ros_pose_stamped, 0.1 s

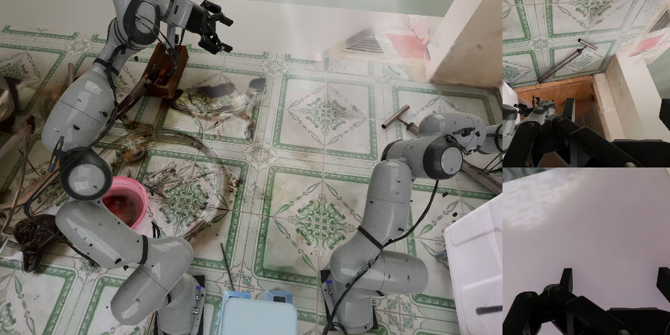R 152 -909 256, -86 -5 -51, -12 -95 30, 89. L 657 74 588, 13 -77 -62, 97 -4 26, 89. Camera -147 34 1214, 48 -1 -88, -4 -100 -1
right_pose: {position: {x: 0.1522, y: -0.9091, z: 0.2560}, orientation: {x: 0.858, y: -0.129, z: -0.486, w: 0.104}}
right_gripper: {position: 0.0888}
left_pose: {position: {x: 0.6570, y: 0.0744, z: 0.5878}, orientation: {x: 0.687, y: 0.581, z: -0.222, w: 0.376}}
left_gripper: {position: 0.0888}

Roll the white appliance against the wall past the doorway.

right_pose: {position: {x: 0.1043, y: -0.9145, z: 0.2567}, orientation: {x: 0.856, y: -0.139, z: -0.487, w: 0.098}}
right_gripper: {position: 0.0884}
left_pose: {position: {x: 0.6570, y: 0.0744, z: 0.5878}, orientation: {x: 0.687, y: 0.581, z: -0.223, w: 0.376}}
